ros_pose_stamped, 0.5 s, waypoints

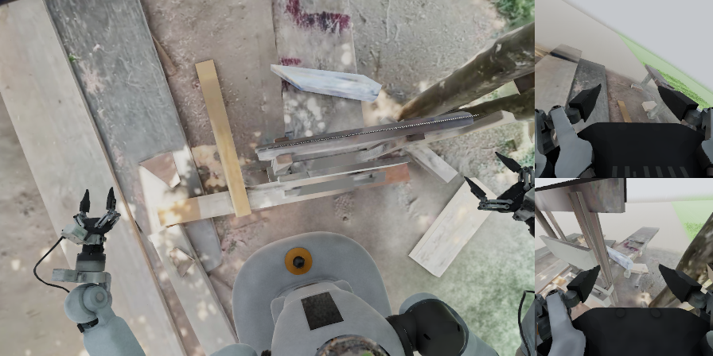R 294 -454 665, 88 37 -30, 38 -93 -3, 92. L 492 485 529, 95 -26 -19, -16 -89 43, 92. Camera 349 51 1524, 5 -1 -100, -26 -97 0
right_pose: {position: {x: 0.2943, y: -0.4536, z: 0.6646}, orientation: {x: -0.792, y: -0.144, z: -0.579, w: 0.126}}
right_gripper: {position: 0.0922}
left_pose: {position: {x: 0.4916, y: 0.4850, z: 0.5293}, orientation: {x: 0.767, y: 0.071, z: 0.596, w: 0.227}}
left_gripper: {position: 0.0922}

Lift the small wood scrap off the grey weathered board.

left_pose: {position: {x: 0.5644, y: 0.3858, z: 0.3685}, orientation: {x: 0.782, y: 0.187, z: 0.511, w: 0.304}}
